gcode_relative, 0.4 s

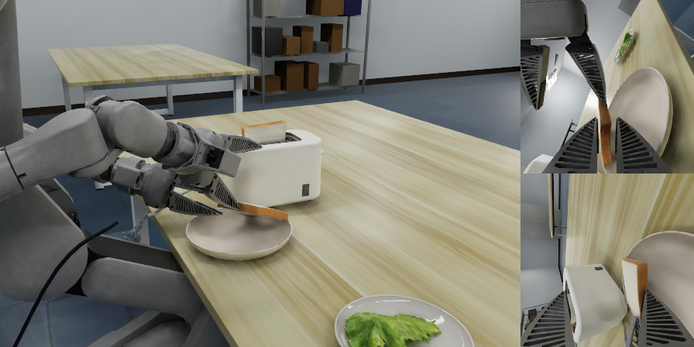R 412 -29 137, 77 38 -50, -45 -22 -86, 119. L 365 11 71, 70 -69 -18, -42 -19 -89, 29. Camera 37 -877 483, 41 85 -34, 90 -43 0

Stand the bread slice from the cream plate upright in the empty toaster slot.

T2 G91 G1 X9.0 Y-8.1 Z-2.4 A0.3 B0.3 C0.5 S31.3
